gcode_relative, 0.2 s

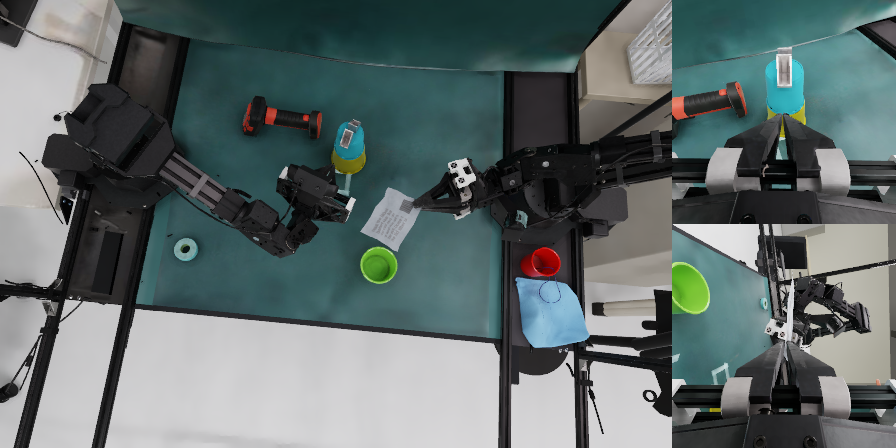R -93 -159 225, -40 90 -18, 12 25 96, 1. L -12 12 148, 87 -32 -39, -35 -94 -2, 0. Camera -312 -18 949, 23 1 -97, 9 -100 1

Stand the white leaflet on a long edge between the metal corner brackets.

T1 G91 G1 X17.6 Y1.7 Z22.3 A-2.9 B7.8 C-7.7 S0.0
